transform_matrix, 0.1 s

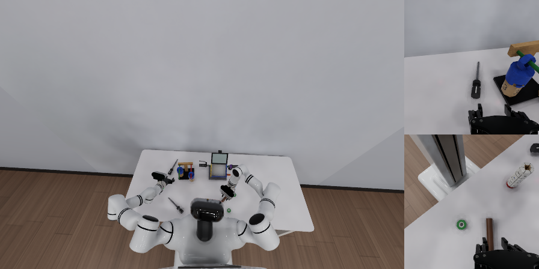R 276 -166 68, -18 17 -97, 71 70 -1, 33. L 428 265 65, 66 -19 -73, -27 -96 1, 49. Camera -102 11 1281, 63 -1 -78, -1 -100 0
right matrix: -0.678 0.712 -0.183 0.276 0.690 0.702 0.175 -0.166 0.253 -0.008 -0.967 0.068; gripper: 0.033
left matrix: 0.702 -0.269 0.660 0.428 -0.188 -0.963 -0.193 0.265 0.687 0.012 -0.726 0.065; gripper: 0.049

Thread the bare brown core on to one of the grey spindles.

right matrix: -0.679 0.711 -0.184 0.276 0.689 0.703 0.174 -0.166 0.253 -0.009 -0.967 0.068; gripper: 0.034
left matrix: 0.705 -0.302 0.642 0.445 -0.226 -0.953 -0.200 0.279 0.672 -0.004 -0.740 0.065; gripper: 0.048
